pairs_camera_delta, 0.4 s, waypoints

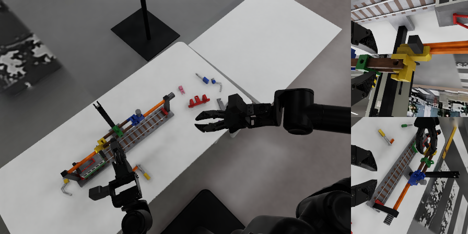R 90 20 840, -81 10 57, 16 -90 39, 16. L -249 104 905, -35 -67 65, -18 -64 -75, 30. Camera 1053, 0 -39 -92

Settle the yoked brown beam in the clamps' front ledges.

R: grip=+1 | L: position x=-10 y=-7 z=+6 rotation rx=+0.2 ry=-0.4 rz=-0.2 grip=+1
